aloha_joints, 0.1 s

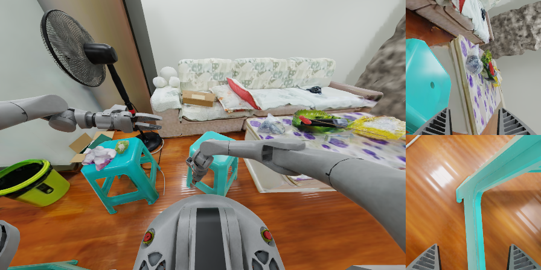R joints 10 -14 -91 -80 93 -59 -40, 475 49 260, 28 9 -96, 76 -62 16, 77. L joints -42 75 105 -68 -107 64 -64, 530 237 677, 27 -93 -24, -18 -29 94, 52. Base. Camera 41 21 982, 79 -1 -62, -1 -100 0
[-0.734, 1.317, 1.828, -1.195, -1.864, 1.110, -1.117, 0.44, 0.169, -0.251, -1.596, -1.391, 1.620, -1.021, -0.705, 0.64, 0.000, 0.000, 0.000]

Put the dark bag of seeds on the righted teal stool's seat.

[-0.734, 1.317, 1.828, -1.195, -1.864, 1.110, -1.117, 0.45, 0.194, -0.266, -1.543, -1.469, 1.734, -1.076, -0.823, 0.65, 0.000, 0.000, 0.000]
